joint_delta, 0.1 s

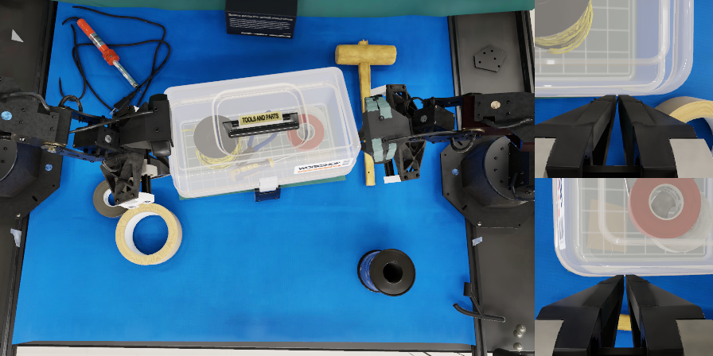R joints -6 -25 55 0 30 -19, 35 -178 118, 6 51 -86, 97 17 17, 0. L joints -3 -19 50 -3 29 -13, -23 152 116, -5 -50 -87, -98 -16 15, 0. Camera -168 10 793, 20 -4 -98, 2 -100 5

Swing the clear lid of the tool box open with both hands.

R465468445536563442500 L542451453478567543500
